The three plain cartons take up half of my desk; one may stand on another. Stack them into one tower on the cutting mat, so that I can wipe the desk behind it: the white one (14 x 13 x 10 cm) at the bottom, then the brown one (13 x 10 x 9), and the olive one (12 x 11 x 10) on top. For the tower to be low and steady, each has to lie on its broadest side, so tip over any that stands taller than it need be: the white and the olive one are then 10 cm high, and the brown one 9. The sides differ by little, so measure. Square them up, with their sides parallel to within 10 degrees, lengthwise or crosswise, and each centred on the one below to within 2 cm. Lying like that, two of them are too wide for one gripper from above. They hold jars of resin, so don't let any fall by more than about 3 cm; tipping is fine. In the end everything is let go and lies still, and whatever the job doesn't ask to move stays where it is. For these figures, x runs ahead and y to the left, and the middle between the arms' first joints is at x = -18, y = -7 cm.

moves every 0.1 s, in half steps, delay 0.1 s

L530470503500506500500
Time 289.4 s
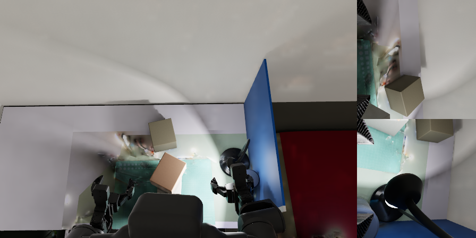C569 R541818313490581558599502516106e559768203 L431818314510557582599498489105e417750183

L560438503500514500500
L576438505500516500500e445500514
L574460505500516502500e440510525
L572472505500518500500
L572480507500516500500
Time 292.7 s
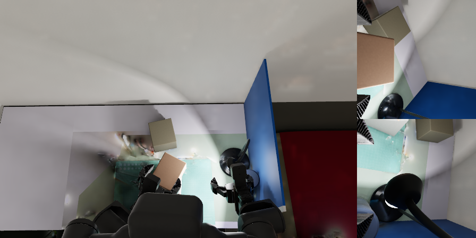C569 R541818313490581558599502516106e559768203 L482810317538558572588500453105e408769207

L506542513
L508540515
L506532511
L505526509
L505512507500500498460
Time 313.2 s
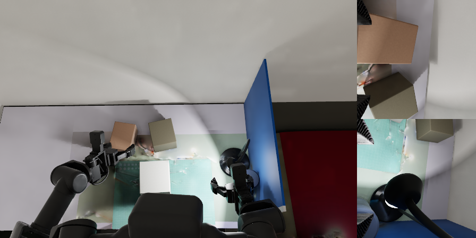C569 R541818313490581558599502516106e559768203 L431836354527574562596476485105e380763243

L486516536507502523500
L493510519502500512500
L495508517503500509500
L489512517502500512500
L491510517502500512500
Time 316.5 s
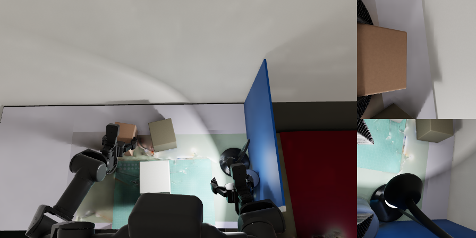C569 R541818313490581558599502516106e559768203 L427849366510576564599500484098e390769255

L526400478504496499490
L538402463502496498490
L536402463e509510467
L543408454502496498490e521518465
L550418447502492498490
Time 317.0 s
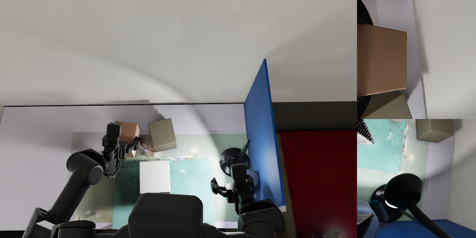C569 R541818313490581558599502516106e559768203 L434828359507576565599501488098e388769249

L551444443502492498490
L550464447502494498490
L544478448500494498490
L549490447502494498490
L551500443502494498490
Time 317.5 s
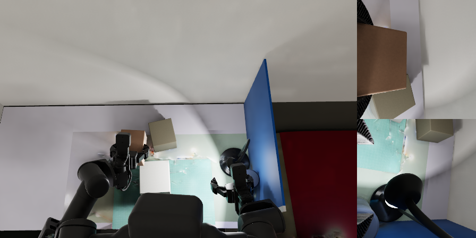C569 R541818313490581558599502516106e559768203 L444818345502575566600501495098e396774240

L553506441500496498490
L551506443500494498490
L549508445500494498490
L549510447498494498490
L529506466
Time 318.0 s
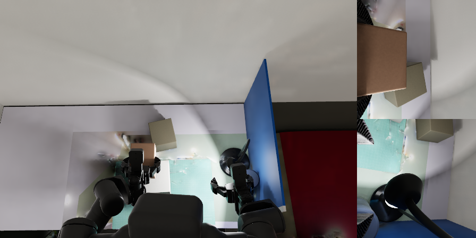C569 R541818313490581558599502516106e559768203 L457821330498575566600501502098e403776229

L526502474
L522500477502496500490
L524502473
L521502479
L515500484500498498490
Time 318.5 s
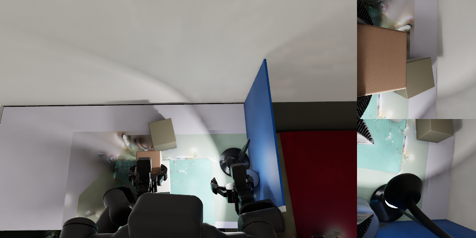C569 R541818313490581558599502516106e559768203 L462823324497575566600501503098e407776224

L512498488
L512498490
L512498490502498498490
L512498490
L512500490
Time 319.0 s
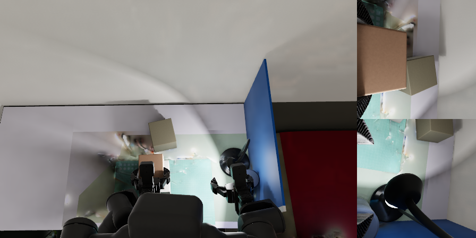C569 R541818313490581558599502516106e559768203 L464823321496575566600500505098e408776222

L507498495
hold
hold
L500496502
L500496502
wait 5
L500510502500498500490
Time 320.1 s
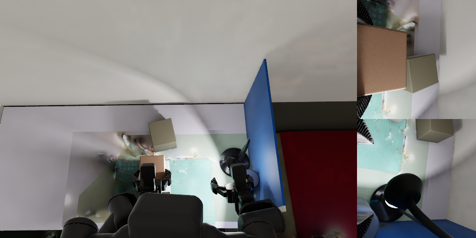C569 R541818313490581558599502516106e559768203 L465823320497575566600500505098e408776221

L500518502
L502526498498498500490
L502526498
L502518498500500500514
L502510498500500500509
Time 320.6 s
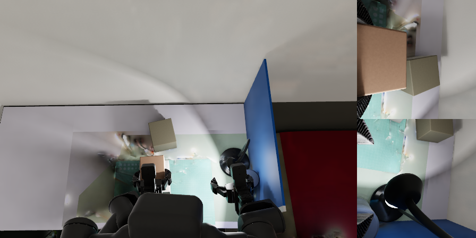C569 R541818313490581558599502516106e559768203 L465827321495575566600500507098e409776221

L500504498498500500508
L500504498498500500505
L500504498
hold
hold
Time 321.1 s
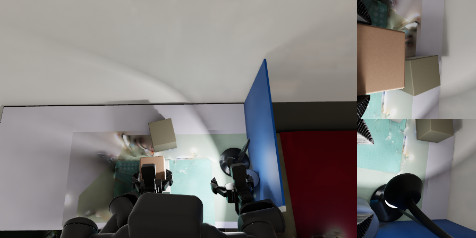C569 R541818313490581558599502516106e559768203 L465827321495575566600500507105e409776221

hold
L501474490
L501444480
L503426478
L501426478
L502454488
L500484498
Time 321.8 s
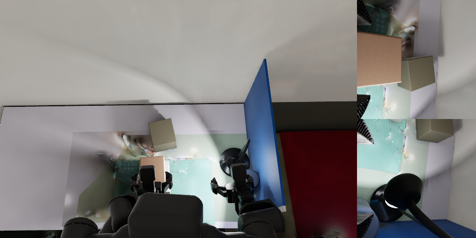C569 R541818313490581558599502516106e559768203 L466813316496575566600500507105e409775219

hold
hold
L482496513501514506470
L463492529502530512470
L447486545504534517474
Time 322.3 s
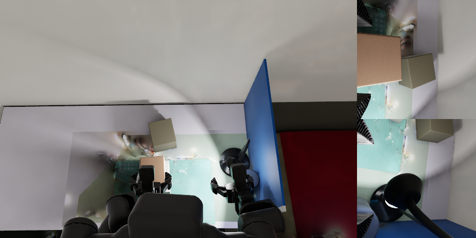C569 R541818313490581558599502516106e559768203 L463814317500575566600503496090e405774222

L447486545504532517486e437486553
L449486545504532515500e435480553
L449486543504534515500
L447484545504534517500
L449486543504534517500
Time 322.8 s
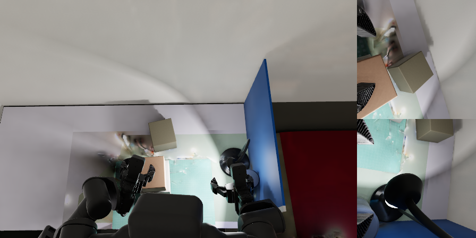C569 R541818313490581558599502516106e559768203 L452811327511575565593516466076e387767235

L449488543504532517500
L447490543504532517500
L449490541504534517500
L449492541504534517500
L461502541502534516500
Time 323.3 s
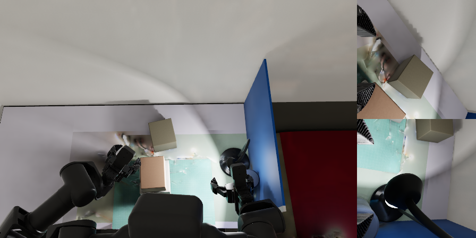C569 R541818313490581558599502516106e559768203 L440809337521576561575528440076e370752248

L469512544502534516500
L489530547502534516500
L500546551502534516500
L520554543498528512500
L524556540499522510500
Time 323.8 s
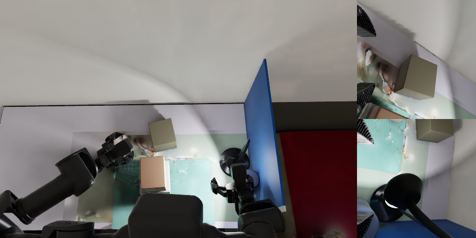C569 R541818313490581558599502516106e559768203 L438816347528578556552536423076e366743257

L531554537501522508500
L529556537501520508500
L531556535499518508500
L529552533499516508500
L519534523501512506500
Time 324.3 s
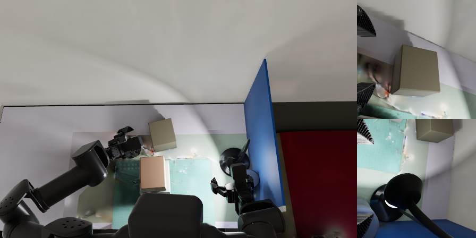C569 R541818313490581558599502516106e559768203 L446831357531581550533540414076e374750267

L515528519501510504500
L513528518499508504500
L514528516499508504500
L512522514499508504500
L508518511500506502500
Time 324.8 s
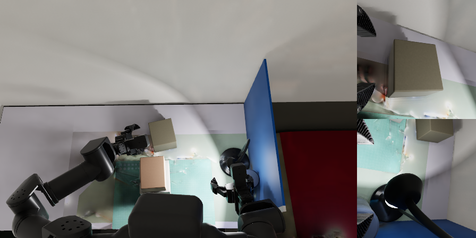C569 R541818313490581558599502516106e559768203 L449837361532582548526541412076e378753272

L508512511
L505512509500504502500
L507510507
L505510509502504502500
L507512507
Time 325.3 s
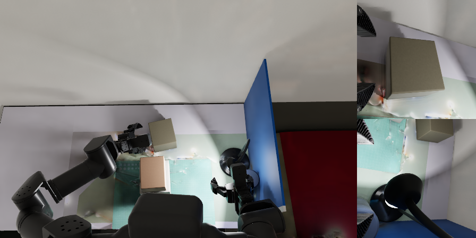C569 R541818313490581558599502516106e559768203 L451840364533582547521542412076e381754275

L504508503
hold
hold
hold
L503528505
L507558507500502502500
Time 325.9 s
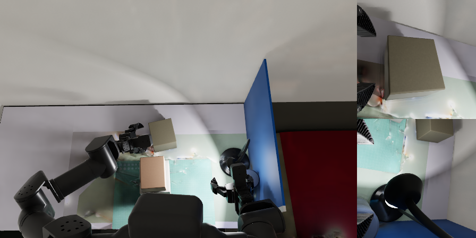C569 R541818313490581558599502516106e559768203 L452843365533582547521542412076e383756276

L504554501
L508554499
L513560506
L524546504498506502500
L523520508498512502500
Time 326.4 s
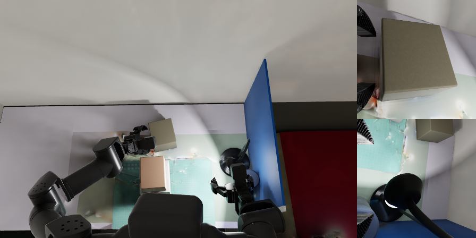C569 R541818313490581558599502516106e559768203 L455855366533582546519542411076e390760278

L523500520500522500500
L519500521500528500500
L517500521500530500500
L519500519500532500500
L520500517500532500500
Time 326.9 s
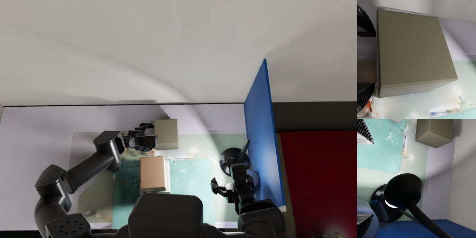C569 R541818313490581558599502516106e559768203 L461857369543583537499541409076e394759284

L520500517502532500500
L528500512502526500500
L537500508500522502500
L553500498500514502500
L557500495
